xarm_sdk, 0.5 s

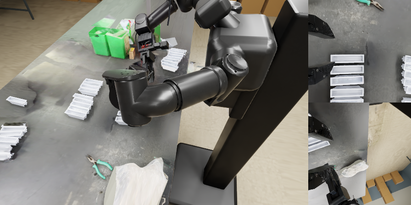R 336 -28 235, -29 79 -54, 23 60 76, 60. L 380 157 169, 20 4 -98, 18 -98 0, 56. Camera 82 711 893, 20 -65 -73, -96 -29 0
right.set_servo_cartesian([336.2, -27.6, 235.0, 125.2, -20.7, -174.1])
right.set_gripper_position(491)
left.set_servo_cartesian([380.1, 157.1, 169.2, -179.7, -12.0, 10.2])
left.set_gripper_position(462)

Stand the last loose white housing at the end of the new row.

right.set_servo_cartesian([336.3, -27.4, 234.9, 125.1, -20.7, -174.1])
right.set_gripper_position(497)
left.set_servo_cartesian([381.1, 156.6, 171.9, -180.0, -12.2, 10.3])
left.set_gripper_position(466)
